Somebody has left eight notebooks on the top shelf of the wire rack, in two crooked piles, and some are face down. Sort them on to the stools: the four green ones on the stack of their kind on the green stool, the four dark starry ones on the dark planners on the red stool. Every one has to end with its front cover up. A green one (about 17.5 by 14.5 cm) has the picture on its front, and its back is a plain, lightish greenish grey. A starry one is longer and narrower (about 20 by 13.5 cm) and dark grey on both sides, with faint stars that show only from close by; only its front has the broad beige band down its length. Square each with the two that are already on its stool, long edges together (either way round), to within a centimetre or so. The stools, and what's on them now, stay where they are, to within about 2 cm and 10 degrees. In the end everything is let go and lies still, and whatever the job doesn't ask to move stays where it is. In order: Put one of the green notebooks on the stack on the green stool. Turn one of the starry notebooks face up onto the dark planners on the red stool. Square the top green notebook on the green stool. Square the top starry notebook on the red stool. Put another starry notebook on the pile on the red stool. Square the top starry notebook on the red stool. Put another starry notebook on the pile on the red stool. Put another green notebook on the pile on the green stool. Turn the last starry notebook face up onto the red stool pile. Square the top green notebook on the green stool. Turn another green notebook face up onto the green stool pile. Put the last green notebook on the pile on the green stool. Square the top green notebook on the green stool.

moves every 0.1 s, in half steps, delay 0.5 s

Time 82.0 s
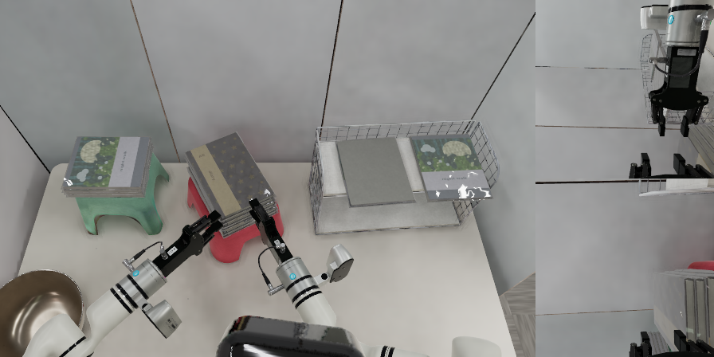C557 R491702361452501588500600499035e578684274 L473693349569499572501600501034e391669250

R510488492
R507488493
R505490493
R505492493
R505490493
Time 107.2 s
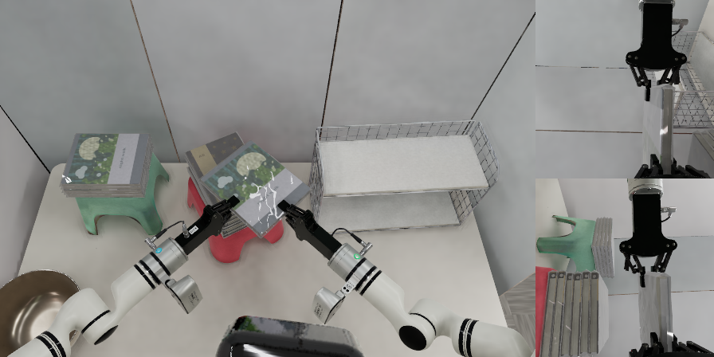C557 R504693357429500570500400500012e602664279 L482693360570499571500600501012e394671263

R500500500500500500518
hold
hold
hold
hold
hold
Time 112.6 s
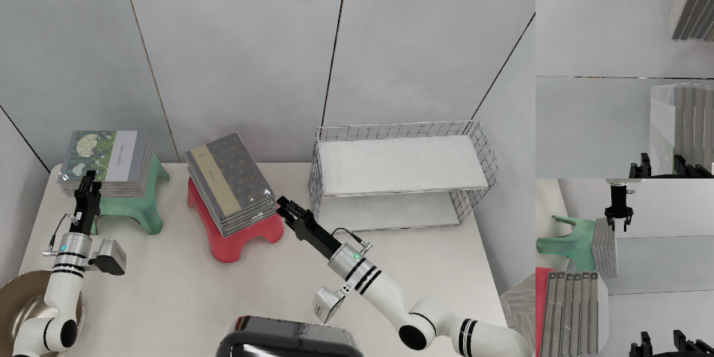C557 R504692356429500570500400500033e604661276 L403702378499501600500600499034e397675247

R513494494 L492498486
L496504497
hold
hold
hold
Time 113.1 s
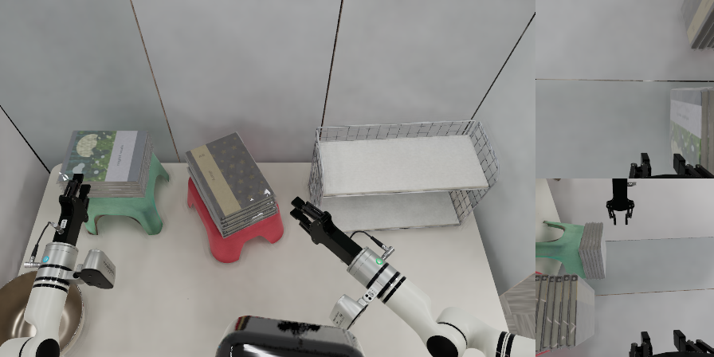C557 R512681349429500570501400500033e611656271 L403689367499501600500600499034e396672235

hold
hold
hold
hold
hold
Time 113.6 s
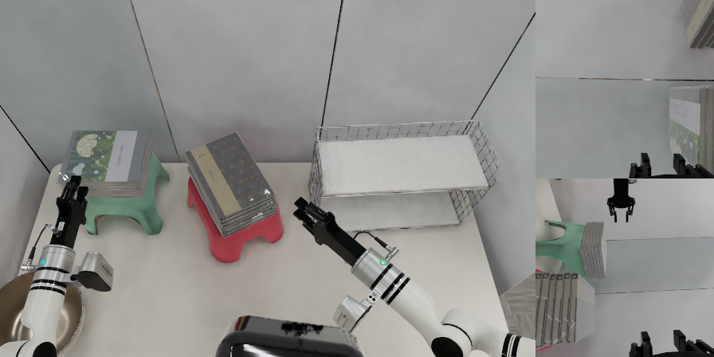C557 R512681349429500570500400500033e611655270 L402689366499501600500600499034e396672234

hold
hold
hold
hold
hold
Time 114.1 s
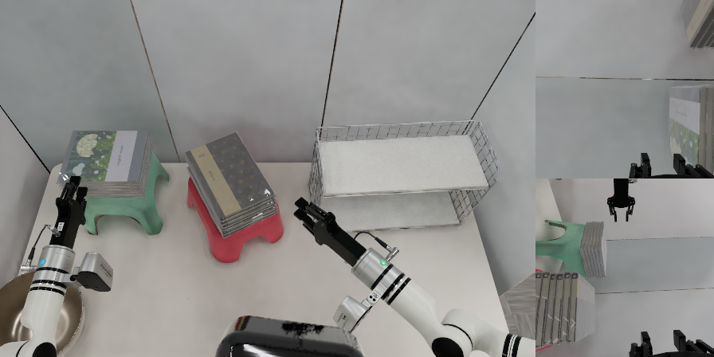C557 R512681349429500570500400500033e611655270 L402689366499501600500600499034e396672234

done
